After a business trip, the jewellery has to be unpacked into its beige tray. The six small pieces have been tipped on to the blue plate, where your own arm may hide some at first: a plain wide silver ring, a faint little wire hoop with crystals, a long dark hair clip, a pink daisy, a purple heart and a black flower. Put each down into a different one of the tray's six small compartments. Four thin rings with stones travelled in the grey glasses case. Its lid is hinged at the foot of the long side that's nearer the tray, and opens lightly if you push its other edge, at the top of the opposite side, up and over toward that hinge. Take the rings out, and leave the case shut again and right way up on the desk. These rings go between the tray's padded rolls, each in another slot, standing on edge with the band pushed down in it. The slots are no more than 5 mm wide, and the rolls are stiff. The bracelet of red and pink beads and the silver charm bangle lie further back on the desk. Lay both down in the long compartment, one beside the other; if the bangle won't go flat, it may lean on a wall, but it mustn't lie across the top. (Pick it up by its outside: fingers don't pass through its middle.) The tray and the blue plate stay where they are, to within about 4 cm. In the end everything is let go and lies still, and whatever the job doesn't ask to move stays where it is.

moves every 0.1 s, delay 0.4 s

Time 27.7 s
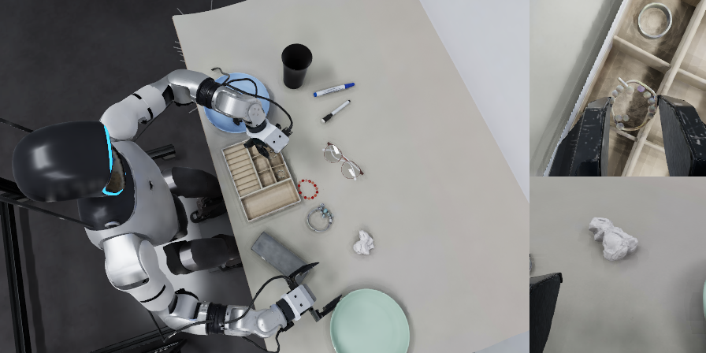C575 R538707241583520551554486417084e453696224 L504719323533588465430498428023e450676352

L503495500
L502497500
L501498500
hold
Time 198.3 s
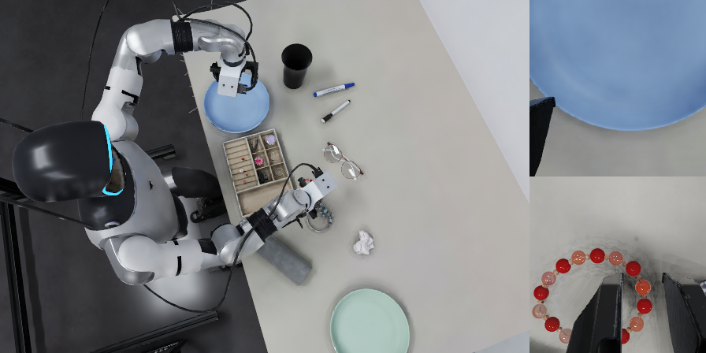C575 R536726297547582531555500416020e480679260 L480703368499600500401499516083e435651362

R499504498499500500489
R499503499499500500491
R499503499499500500493
R499503499499500500495
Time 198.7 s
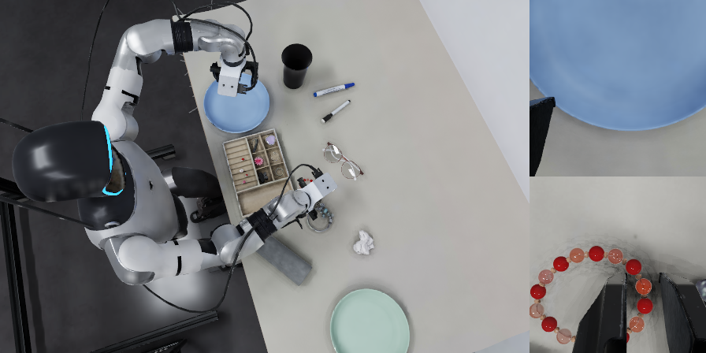C575 R536727297547582531554501416014e480679260 L480703368499600500401499516083e435651362

R499503499499500501495
R499503499
R498503498
R498503498
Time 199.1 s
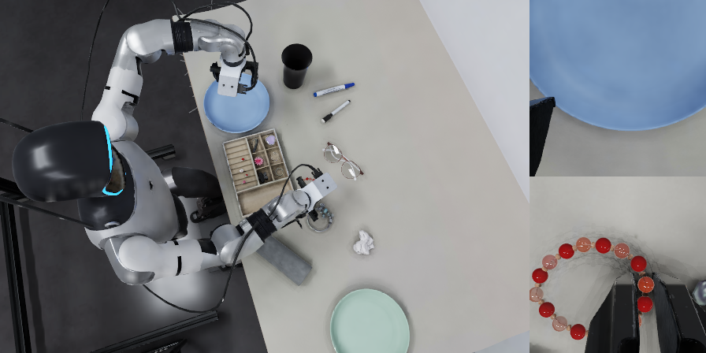C575 R536728297548582531555500416009e480680260 L480703368499600500401499516083e435651362

R498502499
R498502498
R498502499
hold
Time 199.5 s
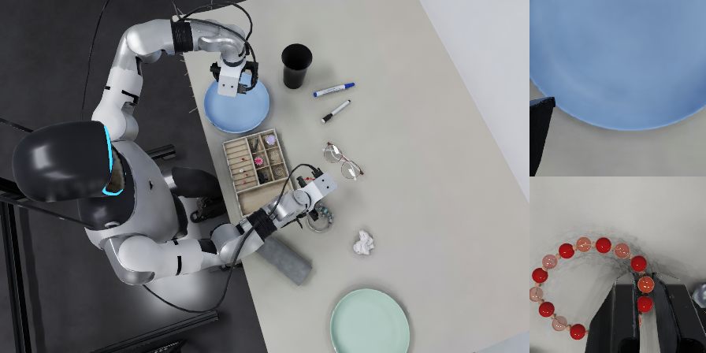C575 R537728297548582531555500416009e480679260 L480703368499600500401499516083e435651362

R499502499
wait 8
R499497499
R500493499
R500485499
R502476500
R500469503502491496492
R499464508503481492492
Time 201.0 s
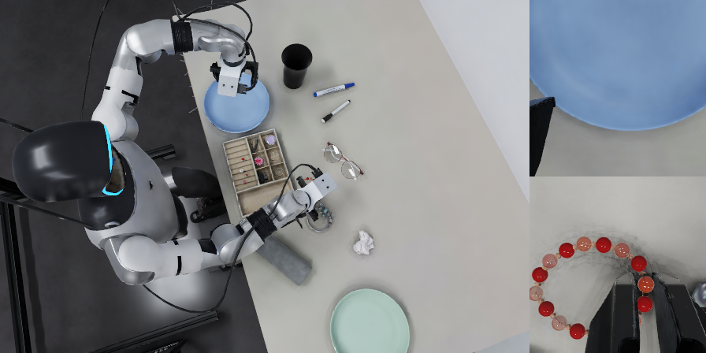C575 R536728296547583530555499417009e480679259 L480703368499600500401499516083e435651362

R491464509501470490492
R480468510498464491492
R473473510497461491492
R469478511497460492492
